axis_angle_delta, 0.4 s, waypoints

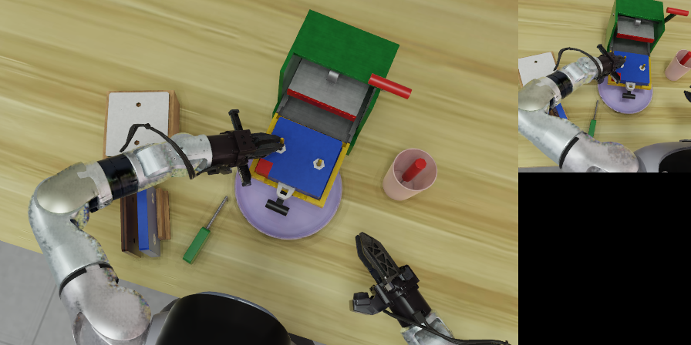R 226 -131 183, 63 77 0, 0 0 -100, 28. L 349 41 131, 51 -72 -47, -81 -58 0, 6. Camera 73 -18 978, 25 8 -97, 31 -95 0

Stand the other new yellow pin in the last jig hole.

right position: 0.0 0.0 0.0; gripper: 3.0
left position: -0.7 0.3 -1.1; rotation: 0.24 0.51 0.83 0.3; gripper: 0.0
